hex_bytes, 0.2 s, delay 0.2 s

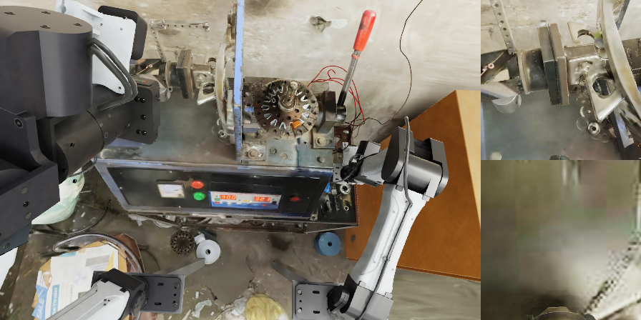R 357 1011 240, 1 97 23, 100 1 -5, 19. L -129 344 201, 16 68 71, 98 -1 -21, 0. Camera 710, 0 96 28, 100 0 0

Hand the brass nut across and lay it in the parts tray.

800800800800800800A83800800800800800800FFF
